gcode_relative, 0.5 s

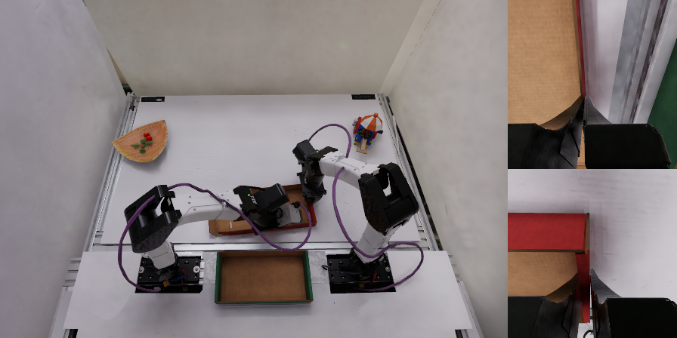R 235 -169 4, 5 1 -100, 11 -99 -1, 8. L 129 -8 23, 4 -39 -92, -100 -9 0, 4. Camera -181 18 937, 51 1 -86, 0 -100 -1

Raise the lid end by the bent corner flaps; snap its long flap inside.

T1 G91 G1 X-3.6 Y1.2 Z0.7 A0.9 B0.9 C1.2 S0.0
T2 G91 G1 X0.4 Y3.2 Z26.4 A-0.9 B-0.2 C-0.7 S20.4
